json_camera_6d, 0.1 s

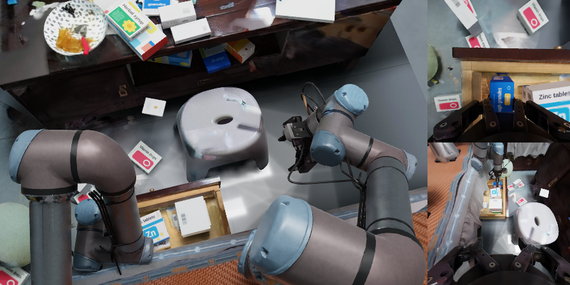R 208 36 1235, -35 44 83, -24 -90 37, 88. L -347 321 1499, 3 41 91, 97 -23 8, 45. Camera 1695, 0 -32 -95
{"right": {"position": [0.208, 0.036, 1.235], "rotation": [-0.904, 0.070, -0.421, -0.242, -0.896, 0.372], "gripper": 0.088}, "left": {"position": [-0.347, 0.321, 1.499], "rotation": [-0.241, -0.882, 0.406, 0.970, -0.231, 0.076], "gripper": 0.045}}

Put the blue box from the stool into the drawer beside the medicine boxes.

{"right": {"position": [0.208, 0.036, 1.234], "rotation": [-0.905, 0.070, -0.421, -0.242, -0.896, 0.372], "gripper": 0.088}, "left": {"position": [-0.346, 0.321, 1.503], "rotation": [-0.240, -0.883, 0.404, 0.970, -0.229, 0.075], "gripper": 0.045}}
